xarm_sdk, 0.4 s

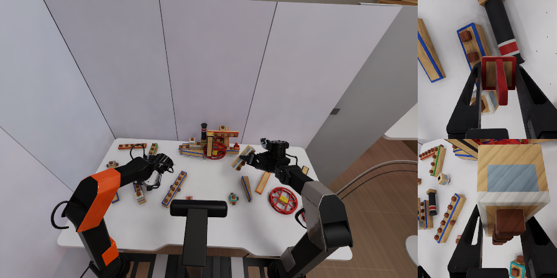R 392 -180 183, 61 60 -52, 20 -75 -63, 31. L 311 260 94, 41 40 -82, 16 -92 -36, 31. Camera -100 -13 808, 70 -1 -72, 3 -100 4
right.set_servo_cartesian([392.4, -180.4, 183.4, -129.8, -35.5, -19.8])
right.set_gripper_position(274)
left.set_servo_cartesian([311.1, 260.5, 93.6, -156.3, -25.9, -0.9])
left.set_gripper_position(271)

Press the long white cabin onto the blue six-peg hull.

right.set_servo_cartesian([366.7, -227.1, 192.3, -138.9, -41.4, -15.6])
right.set_gripper_position(0)
left.set_servo_cartesian([320.6, 286.2, 92.3, -163.8, -28.2, 9.3])
left.set_gripper_position(0)
